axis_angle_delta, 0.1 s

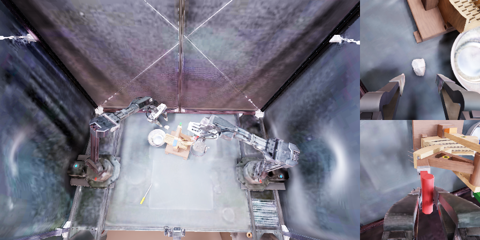R 154 -100 269, 5 17 -98, 27 95 18, 13. L 321 105 58, -24 -33 -91, -80 60 0, 48. Camera -165 3 1142, 42 -1 -91, 1 -100 1

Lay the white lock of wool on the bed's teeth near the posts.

right position: 0.0 0.0 0.0; rotation: 0.65 0.44 -0.62 0.2; gripper: 0.0
left position: -0.5 -0.8 -0.9; rotation: -0.64 -0.63 -0.45 0.9; gripper: 4.8
